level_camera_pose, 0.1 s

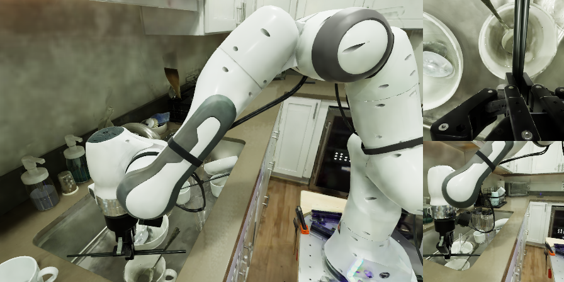R -213 532 372, -2 100 -4, 11 -3 -99, 12. Camera 479, 0 47 88, 100 0 0
R447633343498600496511497401012

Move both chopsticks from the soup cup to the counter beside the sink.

R449632343500600495511495401000
